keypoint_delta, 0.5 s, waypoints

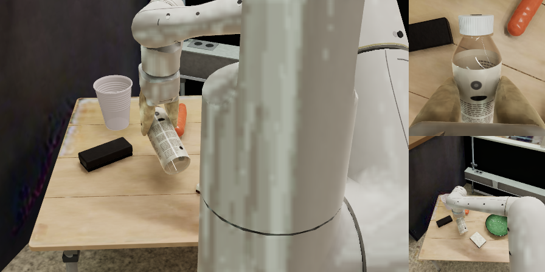R -103 633 988, -6 99 14, 91 0 42, 66. Camera 737, 0 55 83, 100 0 0

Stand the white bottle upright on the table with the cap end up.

R519478454488470579407470558
